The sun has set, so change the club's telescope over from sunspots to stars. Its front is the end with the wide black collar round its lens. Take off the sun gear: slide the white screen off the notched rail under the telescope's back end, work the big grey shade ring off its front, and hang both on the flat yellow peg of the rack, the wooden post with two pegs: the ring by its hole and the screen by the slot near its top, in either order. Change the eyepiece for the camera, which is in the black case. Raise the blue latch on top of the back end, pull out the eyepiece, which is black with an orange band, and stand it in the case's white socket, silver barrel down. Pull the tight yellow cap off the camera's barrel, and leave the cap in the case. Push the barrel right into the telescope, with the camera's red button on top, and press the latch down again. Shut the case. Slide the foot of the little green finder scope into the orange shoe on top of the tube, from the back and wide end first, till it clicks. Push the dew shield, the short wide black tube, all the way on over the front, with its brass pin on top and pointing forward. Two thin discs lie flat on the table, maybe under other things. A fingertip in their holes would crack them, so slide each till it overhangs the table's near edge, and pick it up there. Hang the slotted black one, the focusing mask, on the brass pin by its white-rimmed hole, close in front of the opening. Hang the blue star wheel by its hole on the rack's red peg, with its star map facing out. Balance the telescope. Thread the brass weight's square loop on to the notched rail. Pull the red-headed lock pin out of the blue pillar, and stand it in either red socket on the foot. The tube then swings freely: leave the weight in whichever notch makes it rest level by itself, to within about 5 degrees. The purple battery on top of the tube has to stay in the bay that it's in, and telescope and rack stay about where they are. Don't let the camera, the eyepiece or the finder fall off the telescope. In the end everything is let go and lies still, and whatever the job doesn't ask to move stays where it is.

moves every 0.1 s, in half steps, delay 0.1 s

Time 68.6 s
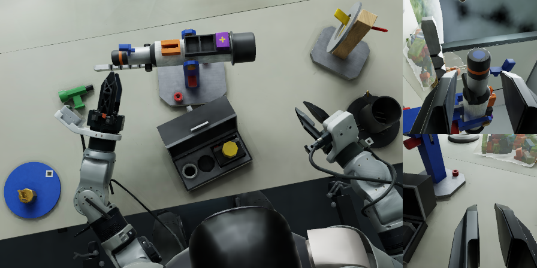C578 R542703301444526578581501558015e582686222 L457692316520476595501403475039e464710233

hold
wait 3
L503494515
L506490532
L511492541498502502500
L511500541
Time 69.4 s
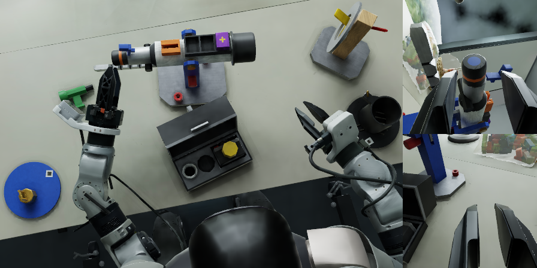C578 R542703301444526578581501558015e582686222 L457690320519475595501403474039e464709236

L509502528
L507504520
L504504509e512498512
L505502505e512500510
L502502502500500502461
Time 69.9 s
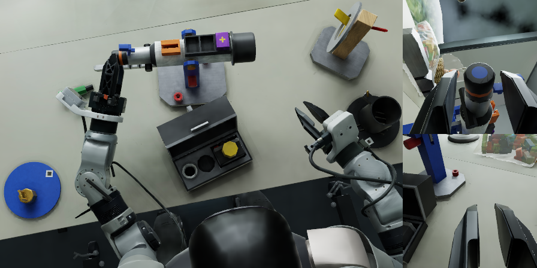C578 R542703301444526578581501558015e582686222 L459690324520476595501403475039e464708240

L500502502500500502461
L504500503500500500472
L504500503500500502473
L502500500500500502473
L492500501
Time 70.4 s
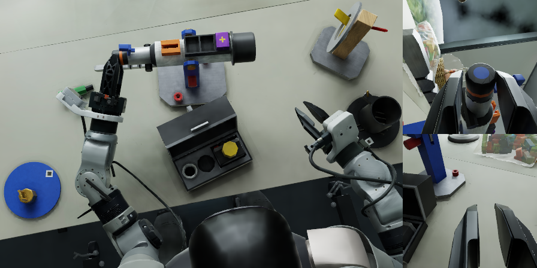C578 R542703301444526578581501558015e582686222 L458690324520476595501403476028e464708240

L480498498
L474500499
L472500499
L474500497
L480500498
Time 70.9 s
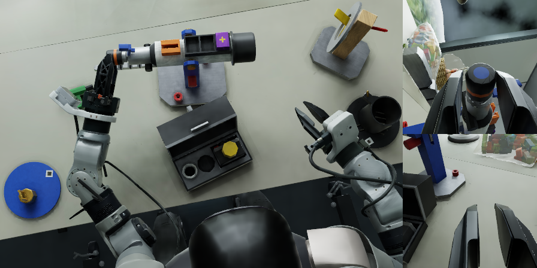C578 R542703301444526578581501558015e582686222 L455690324522477595503403476028e462707241

L482500499
L482500499
L478500498e498496510
L478498498e500496510
L486500497
